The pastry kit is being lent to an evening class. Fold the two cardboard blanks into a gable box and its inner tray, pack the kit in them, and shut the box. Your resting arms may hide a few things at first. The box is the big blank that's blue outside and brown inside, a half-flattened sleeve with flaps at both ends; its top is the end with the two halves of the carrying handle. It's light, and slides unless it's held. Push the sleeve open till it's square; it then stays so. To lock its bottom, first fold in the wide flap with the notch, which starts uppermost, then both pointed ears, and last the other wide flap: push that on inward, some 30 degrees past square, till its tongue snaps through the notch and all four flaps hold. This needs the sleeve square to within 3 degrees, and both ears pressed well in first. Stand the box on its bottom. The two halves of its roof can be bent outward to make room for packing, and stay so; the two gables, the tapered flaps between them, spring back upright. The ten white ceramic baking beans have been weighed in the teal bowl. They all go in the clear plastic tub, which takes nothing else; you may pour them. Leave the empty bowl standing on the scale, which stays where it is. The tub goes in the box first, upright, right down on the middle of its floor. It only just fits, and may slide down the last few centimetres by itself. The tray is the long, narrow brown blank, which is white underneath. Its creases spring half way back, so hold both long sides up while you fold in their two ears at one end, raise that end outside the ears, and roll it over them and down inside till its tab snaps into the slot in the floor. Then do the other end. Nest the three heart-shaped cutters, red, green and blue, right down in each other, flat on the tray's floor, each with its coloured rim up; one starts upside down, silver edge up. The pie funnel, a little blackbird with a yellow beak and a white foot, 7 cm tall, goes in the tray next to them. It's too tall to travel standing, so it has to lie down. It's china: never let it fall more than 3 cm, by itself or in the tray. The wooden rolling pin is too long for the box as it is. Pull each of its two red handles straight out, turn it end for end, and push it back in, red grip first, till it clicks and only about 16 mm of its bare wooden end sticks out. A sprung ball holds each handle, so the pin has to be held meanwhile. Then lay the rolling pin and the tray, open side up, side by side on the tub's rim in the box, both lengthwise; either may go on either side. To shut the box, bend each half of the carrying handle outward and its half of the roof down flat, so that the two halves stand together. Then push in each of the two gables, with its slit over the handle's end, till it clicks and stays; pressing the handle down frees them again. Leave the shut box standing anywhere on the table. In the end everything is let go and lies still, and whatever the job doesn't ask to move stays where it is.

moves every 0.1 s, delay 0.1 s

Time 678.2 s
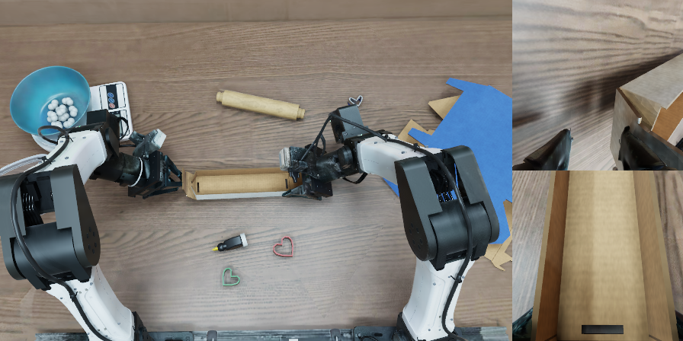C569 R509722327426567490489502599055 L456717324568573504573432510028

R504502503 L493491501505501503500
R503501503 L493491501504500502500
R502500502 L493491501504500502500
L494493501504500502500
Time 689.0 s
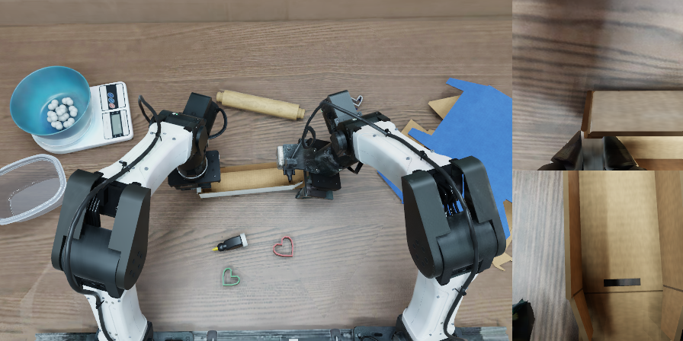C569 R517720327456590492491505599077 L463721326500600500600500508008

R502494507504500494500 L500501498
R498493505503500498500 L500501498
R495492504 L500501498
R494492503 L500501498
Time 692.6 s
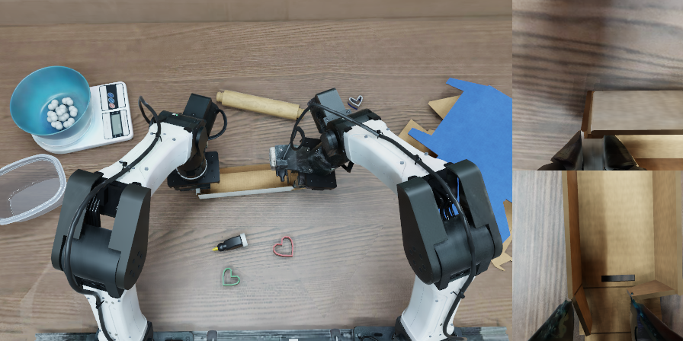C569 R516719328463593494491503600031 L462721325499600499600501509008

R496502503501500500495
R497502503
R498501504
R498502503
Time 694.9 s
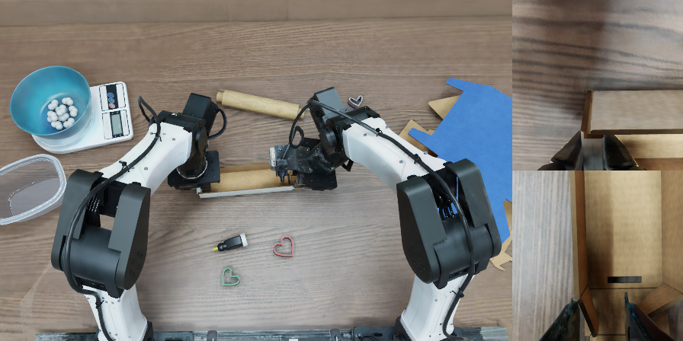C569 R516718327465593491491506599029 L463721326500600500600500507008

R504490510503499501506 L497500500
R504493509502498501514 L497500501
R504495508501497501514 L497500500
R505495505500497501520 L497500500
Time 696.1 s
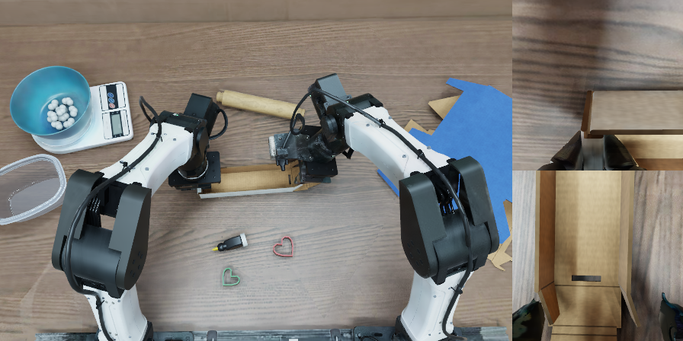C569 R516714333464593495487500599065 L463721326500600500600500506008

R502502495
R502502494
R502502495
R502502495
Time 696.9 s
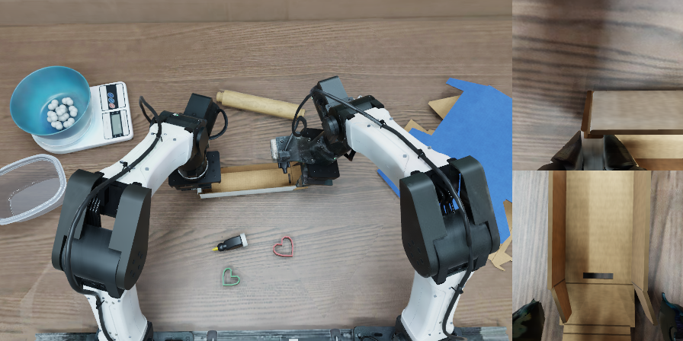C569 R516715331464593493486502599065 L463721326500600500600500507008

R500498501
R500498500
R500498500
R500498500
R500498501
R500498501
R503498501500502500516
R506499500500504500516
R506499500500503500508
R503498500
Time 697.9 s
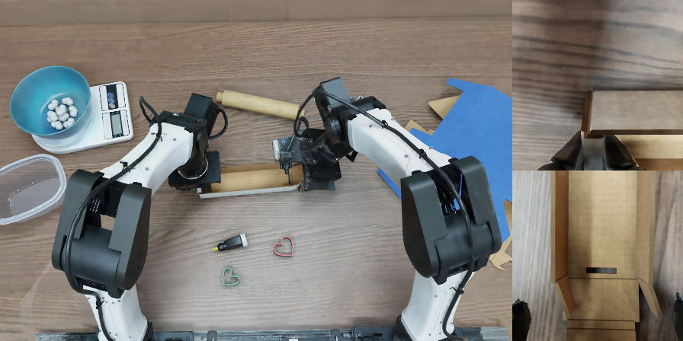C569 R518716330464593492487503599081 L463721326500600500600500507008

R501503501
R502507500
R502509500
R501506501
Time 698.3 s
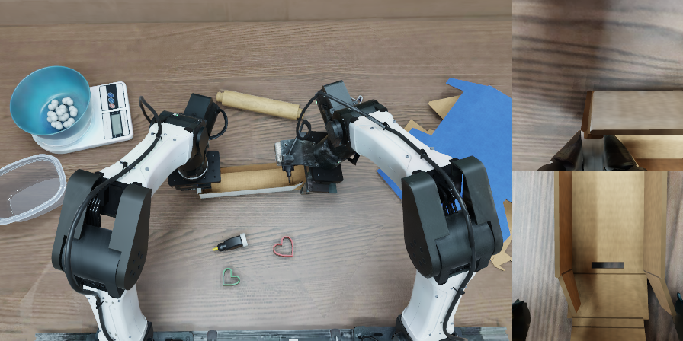C569 R519718330464593492488504599081 L463721326500600500600500507008

R500503502
R500501502
R500501502
R499500502
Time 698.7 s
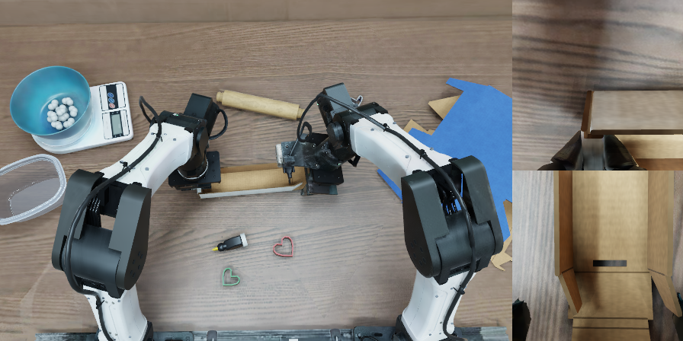C569 R519719329464593492488504599081 L463721326500600500600500507008

R499500502
R500500502501501500495
R500500501500501500495
R500500500500501500494
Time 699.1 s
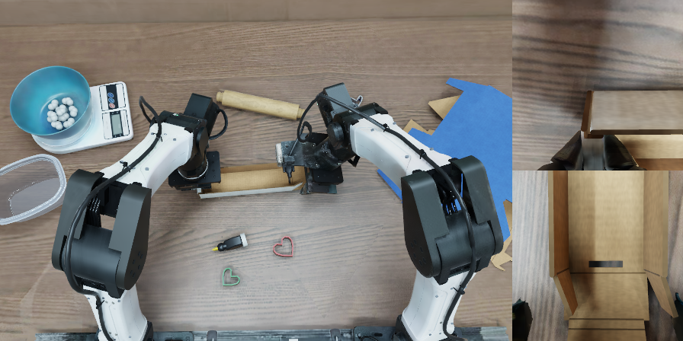C569 R519719330464593493488503599078 L463721326500600500600500507008

R500500500500501500494
R500500500500500500494
R500499500500500500494
R500499500500500500494
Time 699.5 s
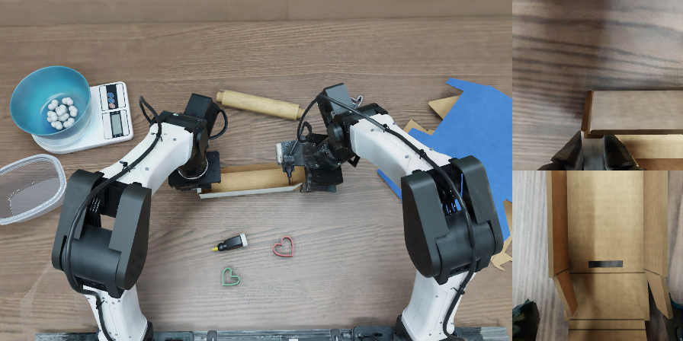C569 R519719330463593493489503599070 L463721326500600500600500507008

R500499500500500500494
R500499500500500500494
R500499500500500500494
R500499500500500500494
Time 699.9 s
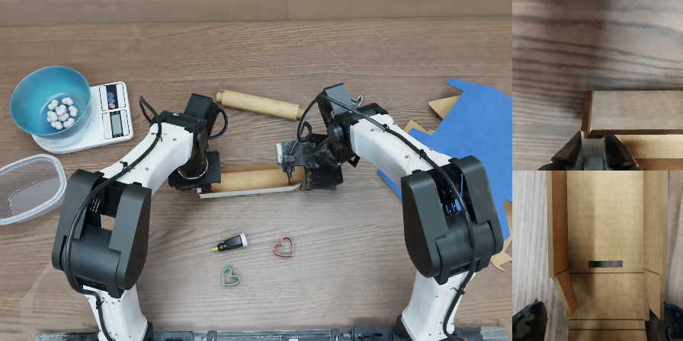C569 R519719330463593493489503599061 L463721326500600500600500507008

R500499500500500500494
R500499500500500500494
R500499500500500500494
R500499500500500500494
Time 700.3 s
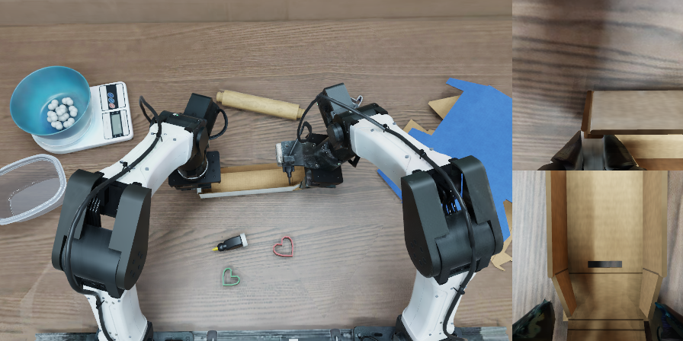C569 R519719330463593493489503599053 L463721326500600500600500507008

R500499500500500500494
R500499500500500500494
R500499501501500500495
hold
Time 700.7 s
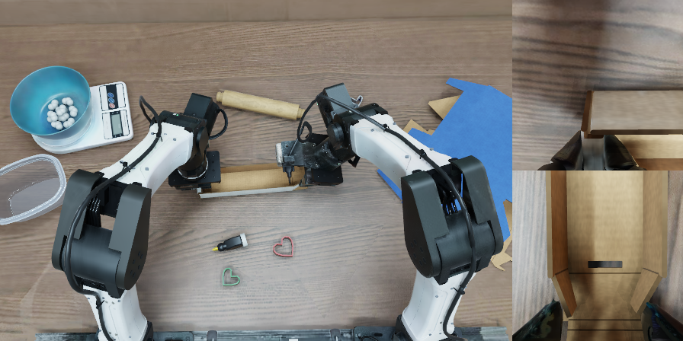C569 R519719330463593493489503599044 L463721326500600500600500507008

hold
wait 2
R497501499
R494501499
R491501499500499500500
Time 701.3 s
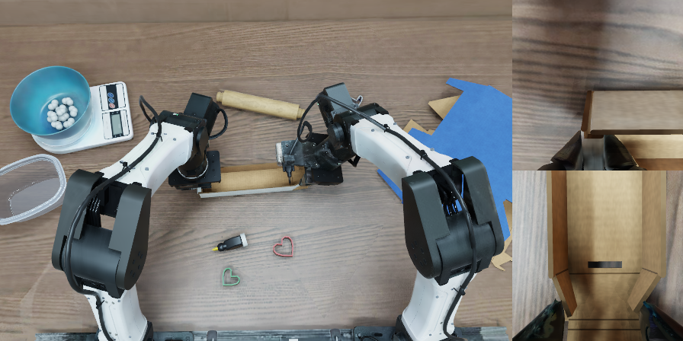C569 R519718330463593494490503599043 L463721326500600500600500507008

R492501500
R490501500501498500495
R488501499501498500495
R488501499500499500494
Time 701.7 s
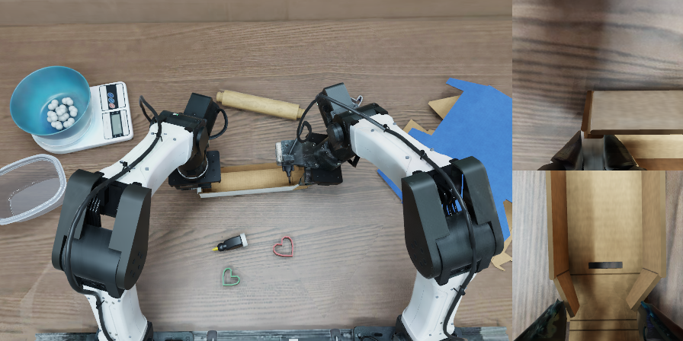C569 R519718330463593494491503600040 L463721326500600500600500507008

R489501500500499500494
R490501501501499500494
R491501501501499500494
R491501502501499500494
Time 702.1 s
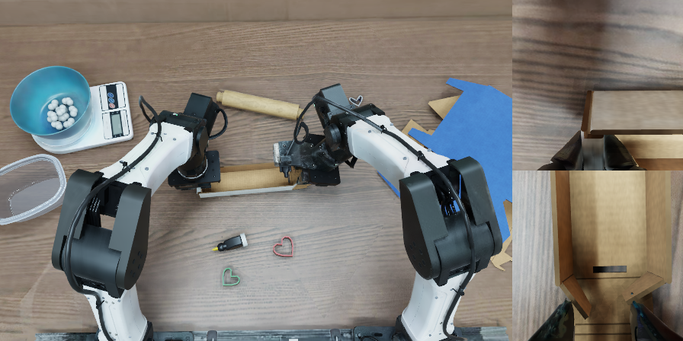C569 R518719329464593493491504600031 L463721326499600500600501508008

R492501502501498501495
R492501502
R493500502
R494500502
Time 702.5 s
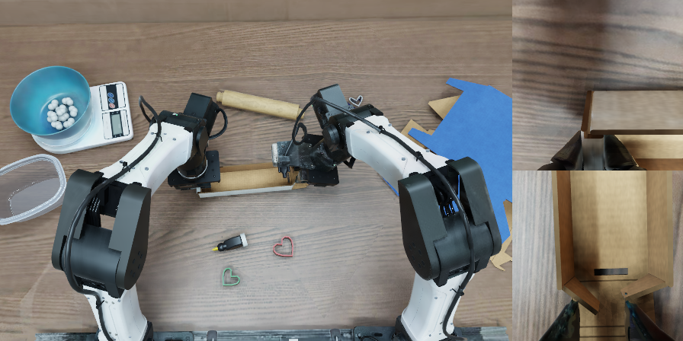C569 R517719329464593494491503600026 L463721326499600500600501508008

R496500502
R497500502
R497501502
R498502501
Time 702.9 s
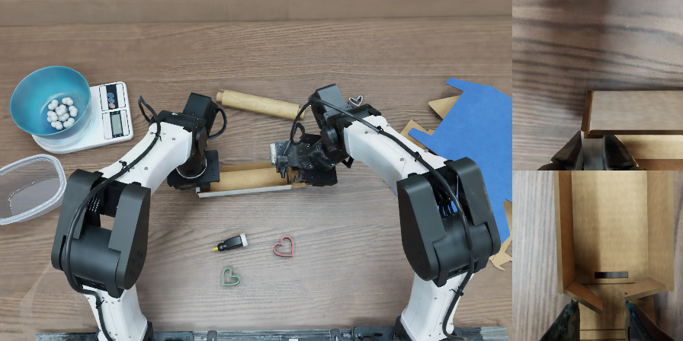C569 R516718330464593494490502599026 L462721326499600500600501508008

R499502501
R499502500
R500502499
R500502499
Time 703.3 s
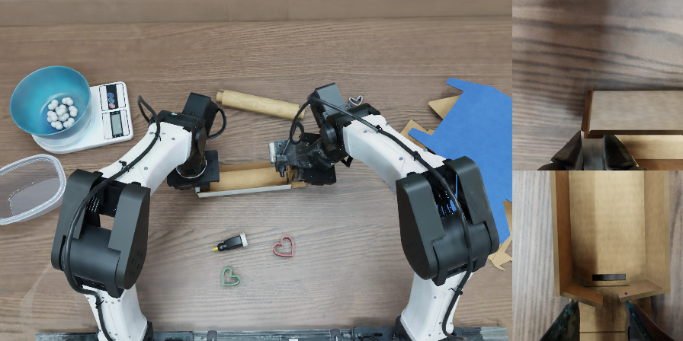C569 R516718330464593494490502599026 L462721326499600500600501508008

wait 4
R498501500
R495501501
R492501502
R493500502
R495499501500500500495
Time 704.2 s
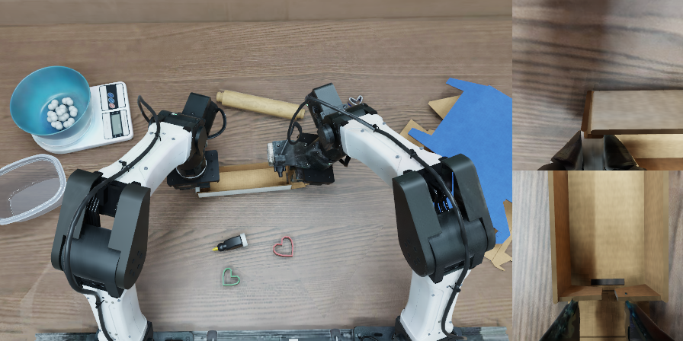C569 R515719330464593493489503599026 L462721326499600500600501508008

R497498501500501500495
R497498501
R498499500
R498499500
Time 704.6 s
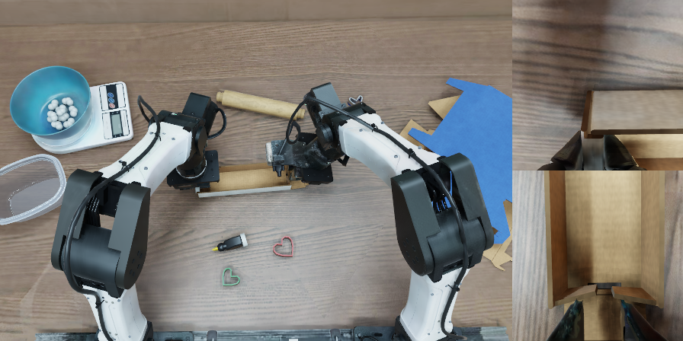C569 R514719331463593494489503599021 L462721326499600500600501508008

R498499500
hold
hold
hold
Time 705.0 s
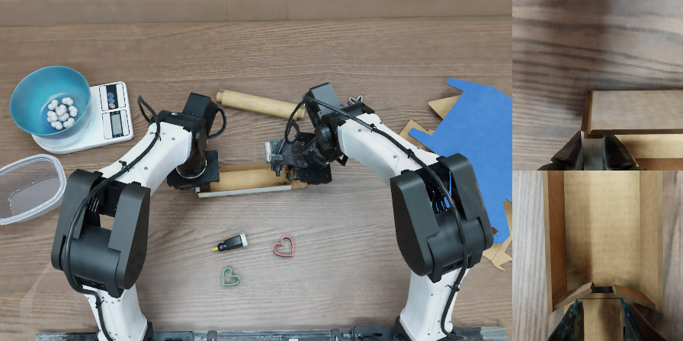C569 R513719331463593494490503599021 L462721326499600500600501508008

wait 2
R505491504502500500500
R509483507503500501500
R509472504502500500500
R509464500501500500500
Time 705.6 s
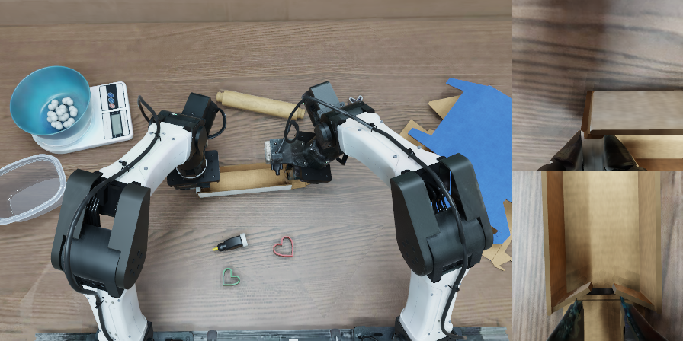C569 R513718331464593493490504599021 L462721326500600500600500508008

R507467502493520499500
R506474505486541499500 L497500500
R507483505479558497500 L496500500
R509488501473567496500 L495500501
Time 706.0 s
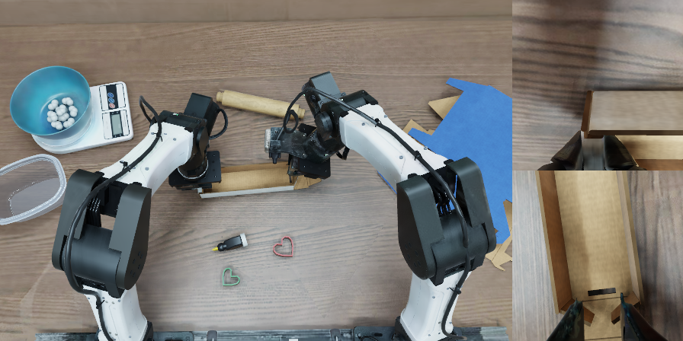C569 R513712331463592491510514599021 L463721326501600500600499507008

R509488502472571496500 L496500500
R509489503471573495500 L496500500
R509490503470574495500 L497500500
R509490504470575495500 L497500500
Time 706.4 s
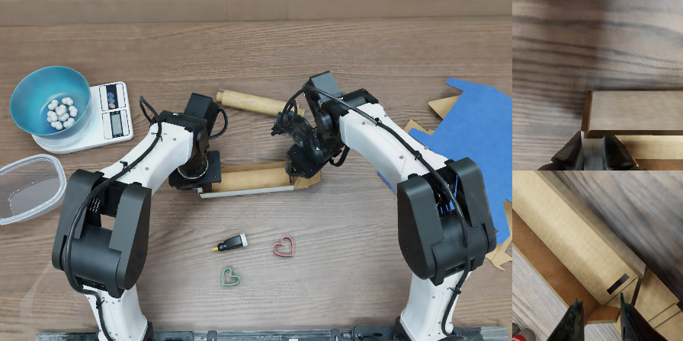C569 R513711331461591489567537564021 L463721326501600500600499507008

R524493505477554501495 L497500500
R538495506484534508495 L498500500
R548497505491518512495
R551501498493508515492
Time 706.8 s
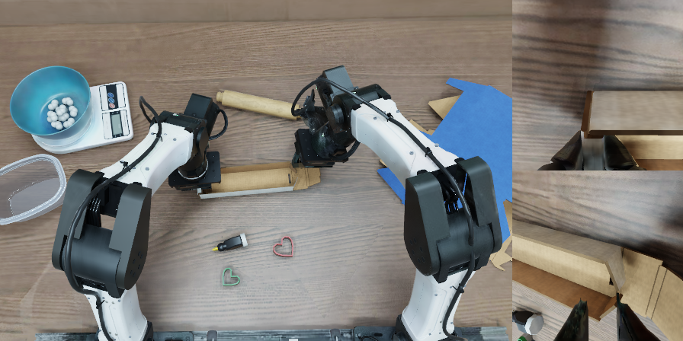C569 R518710334452587491586548513016 L463721326500600500600500507008

R546502494495502517494
R540503493497498517500
R526515489497496513500
R514524487497495509500
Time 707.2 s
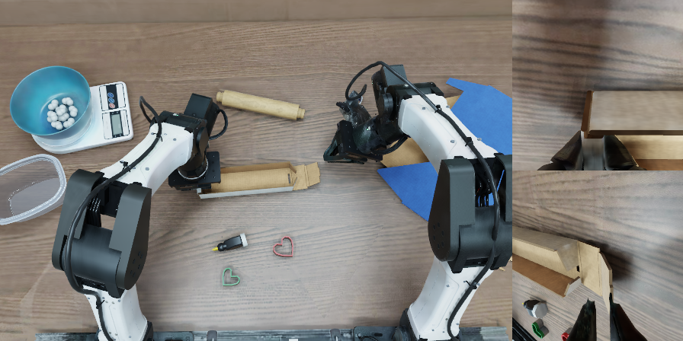C569 R532709337438578491578562504009 L463721326500600500600500507008

R507525484497495505500
R507523485498496504500
R508517488498498502500
R508516490499499501500
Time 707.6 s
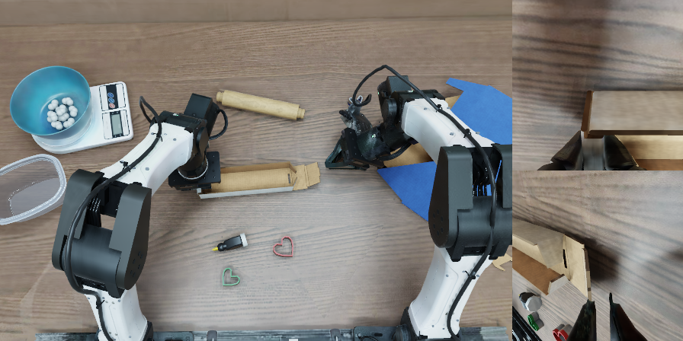C569 R532714334433573487573568506009 L463721326500600500600500507008

R509516493
R509516493
R509517492499500499500
R508517492
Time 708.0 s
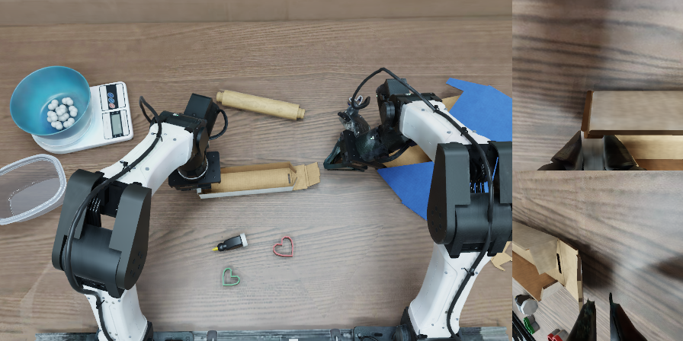C569 R532717335433573488573568508009 L463721326500600500600500507008

R508517491
R508515490
R508513489497500499500
R508510489
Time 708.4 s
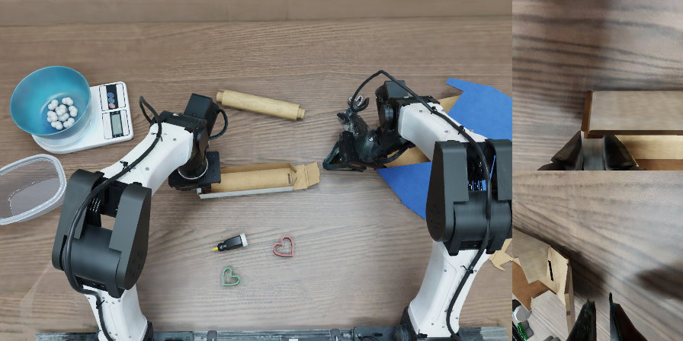C569 R532719336433573489573568509009 L463721326500600500600500507008

R508509489
R508509489
R508509489
R508507493
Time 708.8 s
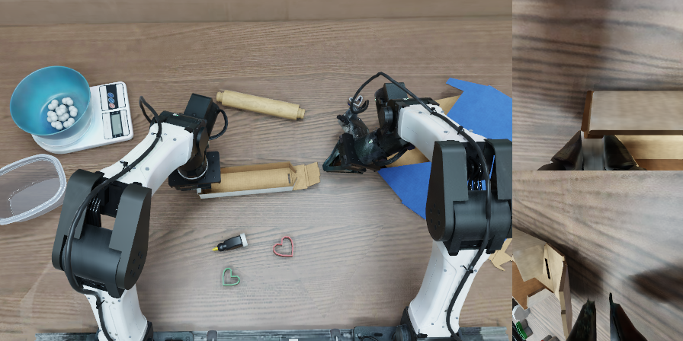C569 R532720335433573488573568508009 L463721326500600500600500507008

R507504497
R505503498
R503502498
R501502499
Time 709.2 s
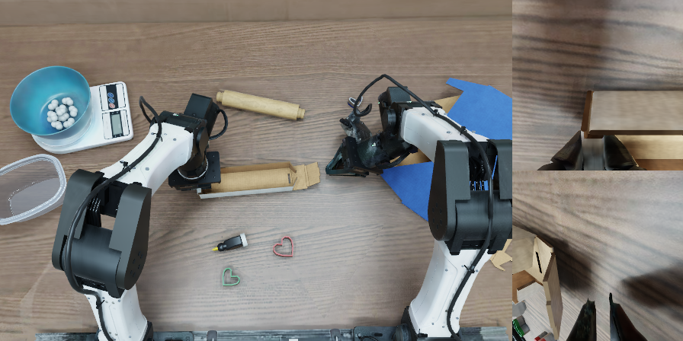C569 R533721334433573488573568508009 L463721326500600500600500507008

hold
hold
hold
hold
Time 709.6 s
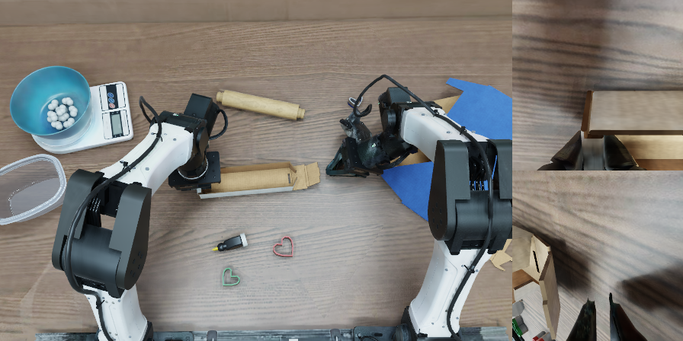C569 R534721333433573488573568508009 L463721326500600500600500507008

hold
R486499494
R472498489
R475496490
R471488494500501500509
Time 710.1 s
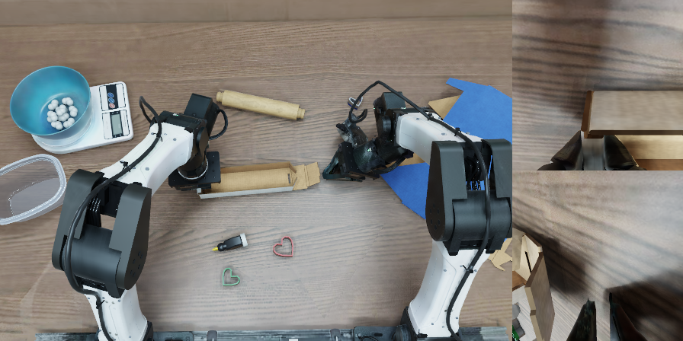C569 R531723331433573487573568507009 L463721326500600500600500507008

R471486499501502500509
R468487500501502499510
R467488500500503499506
R478489500500503499500
